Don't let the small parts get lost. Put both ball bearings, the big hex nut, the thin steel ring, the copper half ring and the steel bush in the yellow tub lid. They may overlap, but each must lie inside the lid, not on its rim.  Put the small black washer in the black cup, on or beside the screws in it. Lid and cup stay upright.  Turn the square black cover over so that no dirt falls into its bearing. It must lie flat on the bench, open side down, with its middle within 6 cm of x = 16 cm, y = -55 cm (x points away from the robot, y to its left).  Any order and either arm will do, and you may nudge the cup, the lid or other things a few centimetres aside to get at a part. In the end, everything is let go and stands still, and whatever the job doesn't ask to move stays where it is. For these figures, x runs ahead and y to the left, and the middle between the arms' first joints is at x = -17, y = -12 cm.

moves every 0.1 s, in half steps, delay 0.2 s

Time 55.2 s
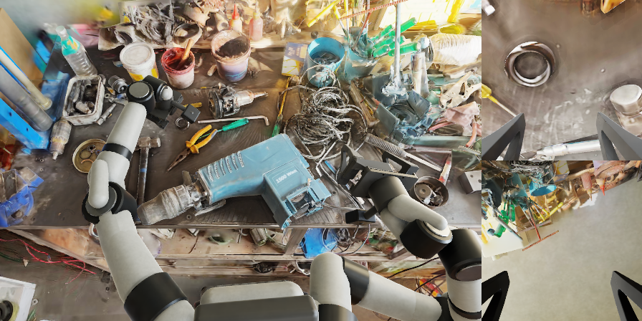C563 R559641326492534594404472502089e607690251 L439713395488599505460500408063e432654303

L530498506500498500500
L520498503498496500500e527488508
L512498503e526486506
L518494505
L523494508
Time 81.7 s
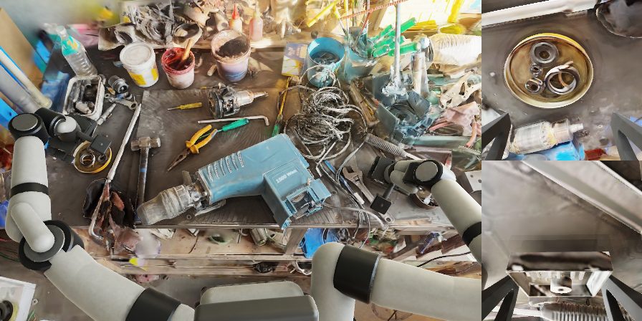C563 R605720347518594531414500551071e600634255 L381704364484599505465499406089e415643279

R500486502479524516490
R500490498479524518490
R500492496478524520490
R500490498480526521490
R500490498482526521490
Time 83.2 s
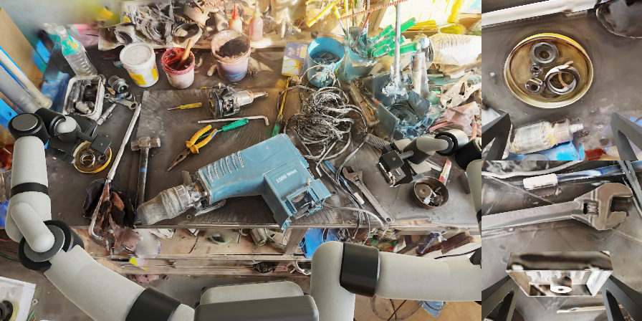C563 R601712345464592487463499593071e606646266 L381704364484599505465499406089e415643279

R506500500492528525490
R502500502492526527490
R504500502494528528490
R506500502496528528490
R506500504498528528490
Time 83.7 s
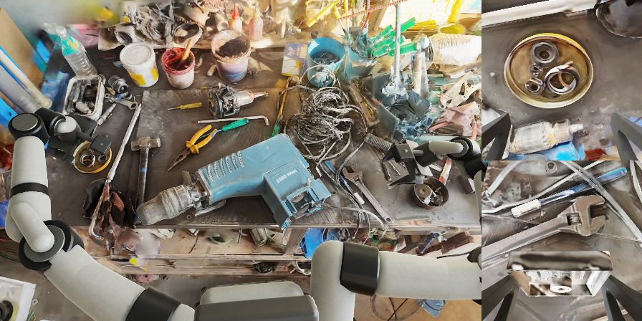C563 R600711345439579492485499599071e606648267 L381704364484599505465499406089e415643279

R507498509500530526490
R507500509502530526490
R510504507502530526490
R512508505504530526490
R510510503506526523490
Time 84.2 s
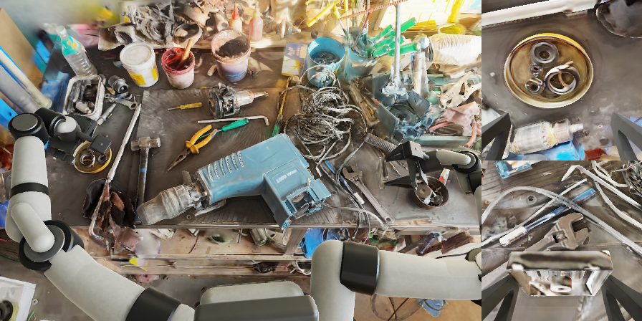C563 R598711346420560506508500600071e606650267 L381704364484599505465499406089e415643279

R512510503505524516490
R512508503505518510490
R510506503505514508490
R510506503504508502490
R510510503
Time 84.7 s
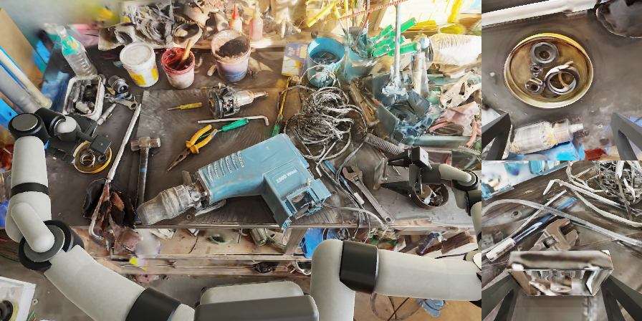C563 R598714347413544522525501597071e607651266 L381704364484599505465499406089e415643279

R508506503
R510508503
R510506503
R510506503
R508504503502504498520
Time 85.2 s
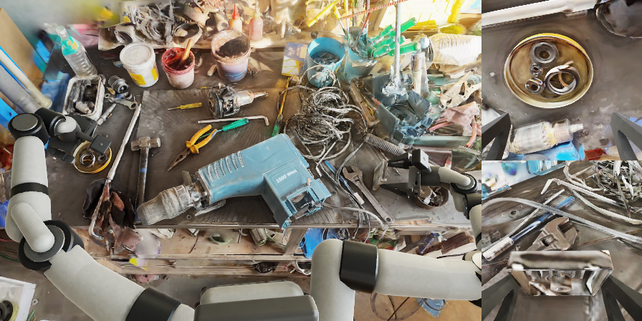C563 R599716346413543523526501597071e607652266 L381704364484599505465499406089e415643279

R508502505502504498520
R510502505500504498518
R508502503
R510502503
R510500503
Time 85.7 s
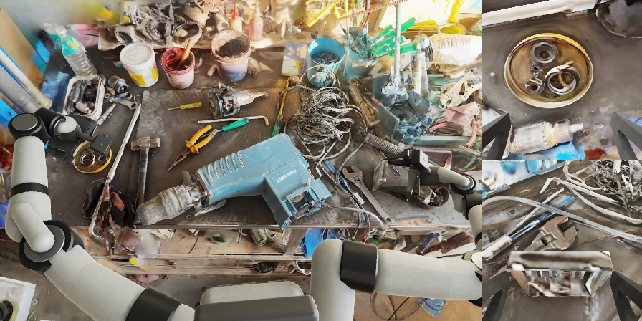C563 R599716347413543524526500596089e607652267 L381704364484599505465499406089e415643279

R508500503
R508502501
R508500501
R508500503
R508500503
R508500503
R508500503
R508500501
R508502501
R506502500
R506502500
R506500500
R506500500
R506500500
R506500500
R506500500
hold
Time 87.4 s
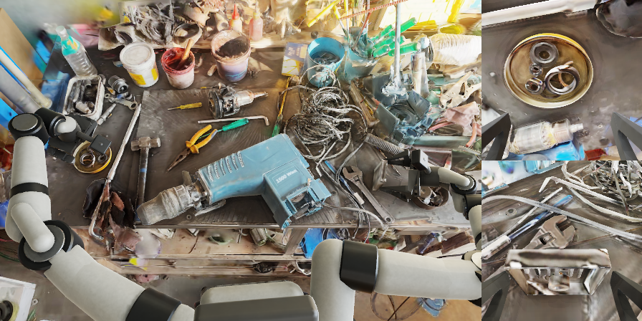C563 R599716347413543524527500596089e607652267 L381704364484599505465499406089e415643279

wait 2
R506496496500500494500
R512492495499500490500
R520482496495500482500
R522474496494500473500
R518462499494500467500
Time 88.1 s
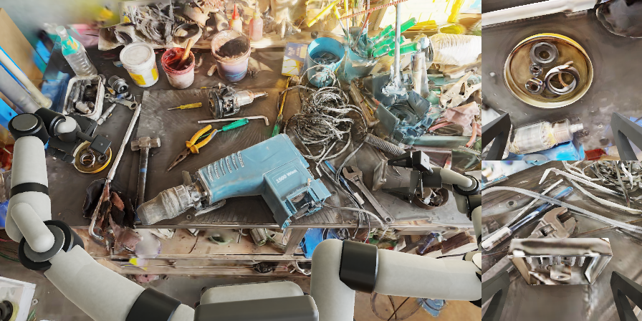C563 R602717345416548524528501596089e606651266 L381704364484599505465499406089e415643279

R516460499493500463500
R506468500491498461500
R496474504491498461500
R486480505491498461500
R486482505491500461500
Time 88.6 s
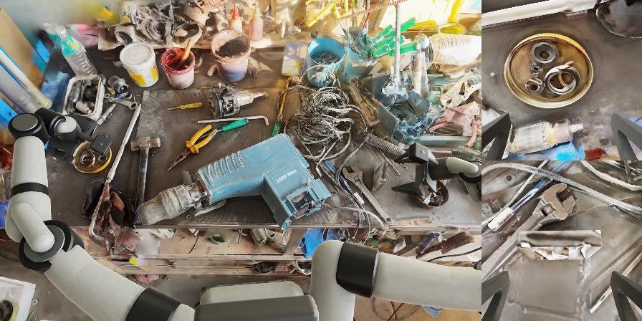C563 R606712345435573519528500596089e604641261 L381704364484599505465499406089e415643279

R486482505491500463500
R486484503491498463500
R484488503491498461500
R484490503491498461500
R484490505491500463500
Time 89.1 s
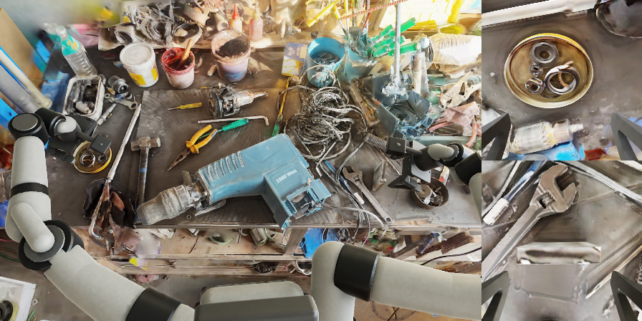C563 R603709346463592510528501596089e601634257 L381704364484599505465499406089e415643279

R484492503489500463500
R482496501487498463500
R478502494485498463500
R476506496487498465500
R474508496484498467500
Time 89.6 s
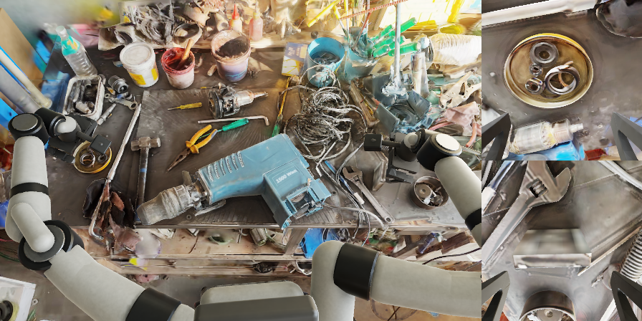C563 R601706348498600503528498596089e600633259 L381704364484599505465499406089e415643279

R478510496485500465500
R476514494485498465500
R477520490482500467500
R481520491482502467500e486508559
R483526489480502466500e459474561
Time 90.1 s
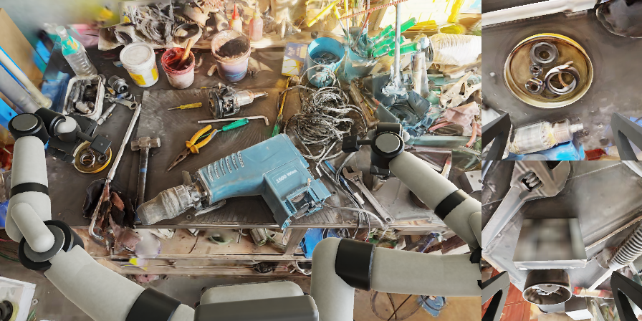C563 R597704349533594495527496596089e602639269 L381704364484599505465499406089e415643279

R489526485479500460500
R497528486483502465500
R499526484484502471500
R501520486488502479500e449468538
R503516488491502485500e454470529
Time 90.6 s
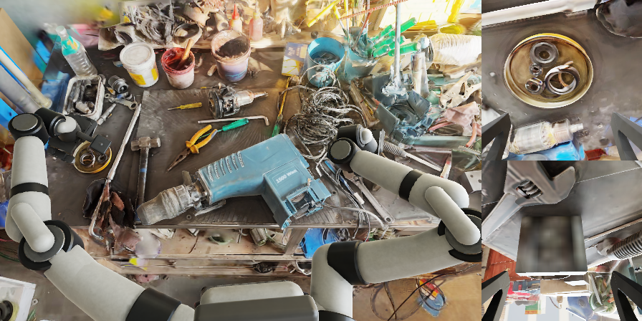C563 R594707350559579486526498597089e595637283 L381704364484599505465499406089e415643279

R510512497499500492500
R512512497
R511514493
R511516491e484486505
R510514495e477482506
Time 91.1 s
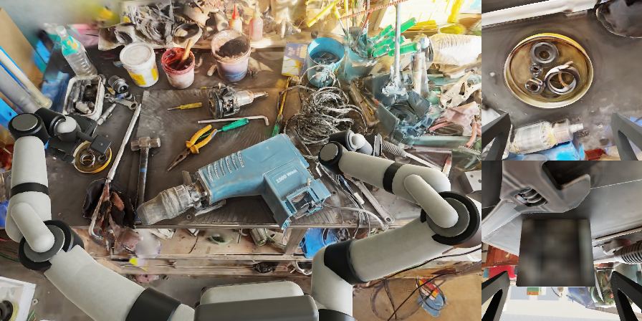C563 R596711348566573483526500597089e588632288 L381704364484599505465499406089e415643279

R511510491
R506498500
R504504494
R504506496e482486505
R504506494498502500460e482486505
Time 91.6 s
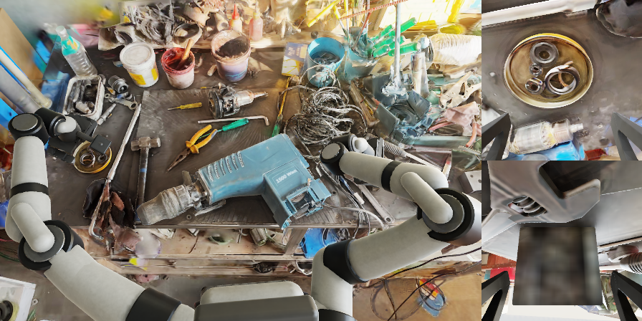C563 R598714347566573482526500596089e586631289 L381704364484599505465499406089e415643279

R502498496498502500460
R500496498500502500460
R500498498500500500460
R500498498498500500460
R500498498498500500460
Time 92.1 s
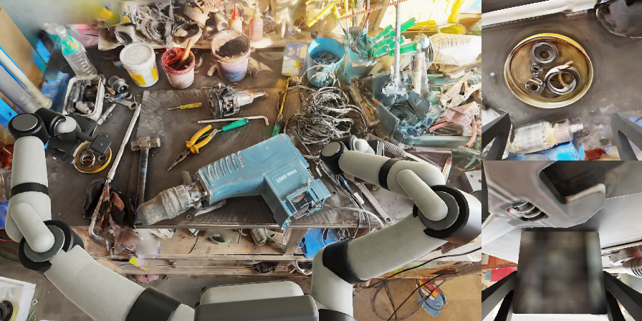C563 R598715347565573482527500596071e584630290 L381704364484599505465499406089e415643279

hold
R500496498
R500496498
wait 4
R500496498
R500490498
R502482498502502504490
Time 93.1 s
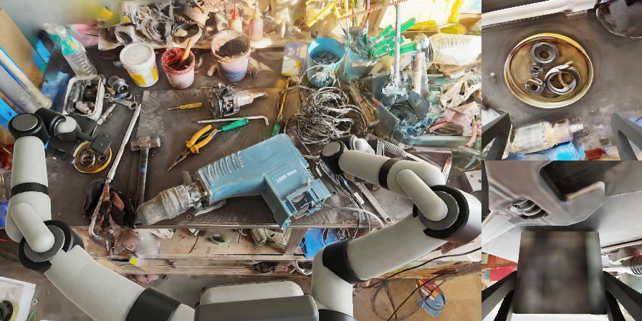C563 R598715347566573482526500596071e584629289 L381704364484599505465499406089e415643279

R502478498503502510490
R502480498506502521490e511478463
R502484496508504527490e518482453
R506486500514504533490
R506490504515502537490
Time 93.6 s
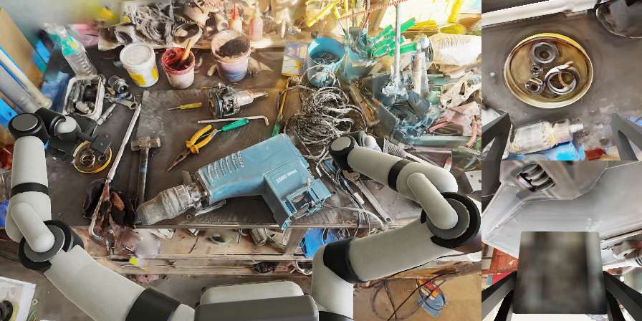C563 R600711345559579481528502596071e585626284 L381704364484599505465499406089e415643279

R506496504517502539490
R502496506517502539490
R502496506517504539490
R502498506519502540490
R502500506519502538490
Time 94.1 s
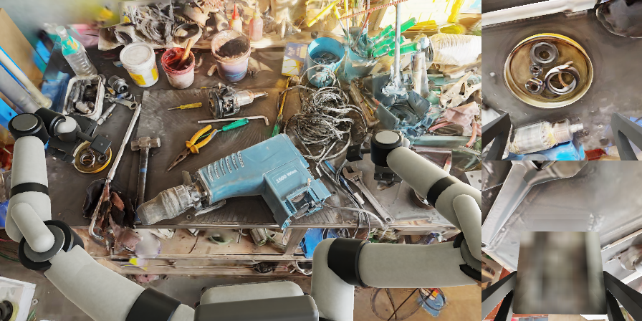C563 R603710344530594487532503595071e593626270 L381704364484599505465499406089e415643279

R502498506519504538490
R501498508519504538490
R506502506517504537490
R502504506517504537490
R504508504517504537490
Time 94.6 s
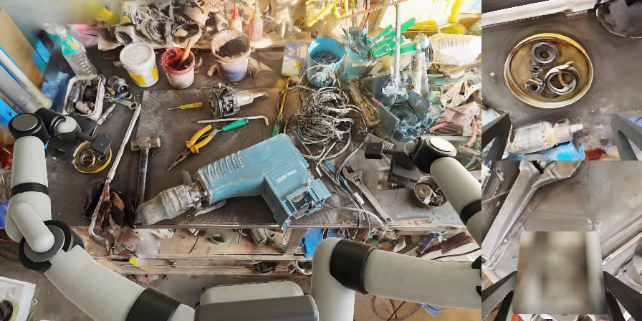C563 R605712343497600499535502594071e596627260 L381704364484599505465499406089e415643279

R504508504519504538490
R504510506519504538490
R502516506519504538490
R502520506517504537490
R502524506516506533490
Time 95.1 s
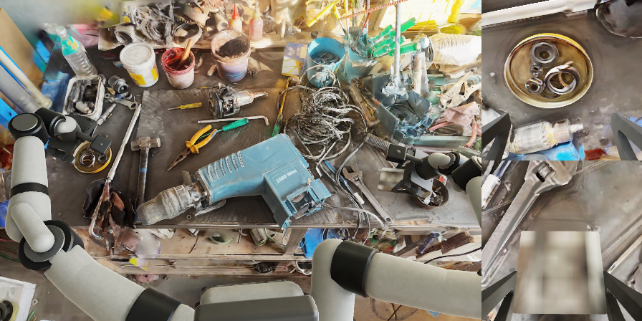C563 R608714341465593513538501593071e598630257 L381704364484599505465499406089e415643279

R500522506512504527490
R496516504507502517490
R494514502505500512490
R494512504505500512490
R496512502503502508490
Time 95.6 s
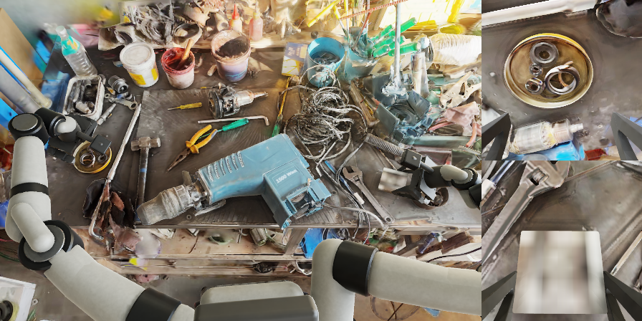C563 R609718342448582524540499591071e601635259 L381704364484599505465499406089e415643279

R494514502
R492512503
R494512506
R496512506
R496510506
